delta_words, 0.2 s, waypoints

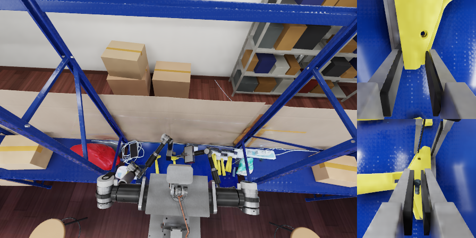R 29 1402 456, -85 53 0, -1 -2 100, 5. L -53 1437 469, -5 99 -11, -12 -12 -99, 16. Camera 1464, 2 85 53, 100 -2 0

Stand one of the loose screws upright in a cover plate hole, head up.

R left 32 down 7 tipaway 1 tipleft 9 close 2 L right 0 close 2
